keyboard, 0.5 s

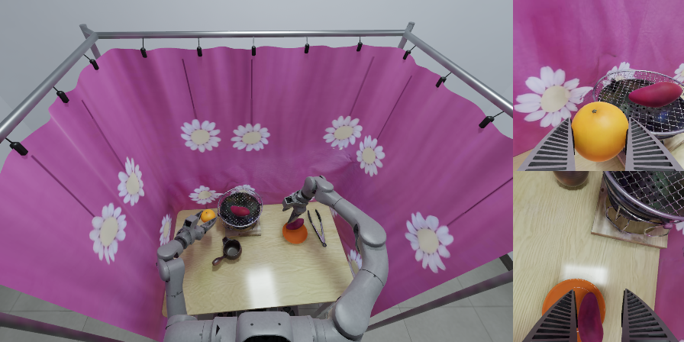R 196 1146 668, -26 96 5, -28 -13 95, 68. L -236 1075 621, 33 46 82, 92 3 -39, 77. Camera 1307, 1 75 66, 100 -2 0

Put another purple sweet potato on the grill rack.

R> d76 f49 w10 i4 q5 l1 z3 L> x41
